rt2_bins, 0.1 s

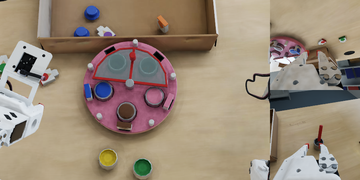R 239 -268 93, 79 -27 -55, -31 -95 3, 21. L 146 132 88, 51 -23 -82, 46 89 3, 16. Camera -120 -2 700, 42 -3 -91, -4 -100 1

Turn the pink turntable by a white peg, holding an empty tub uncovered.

0 121 147 127 123 139 151 207 128 128 128 128 128 128 221
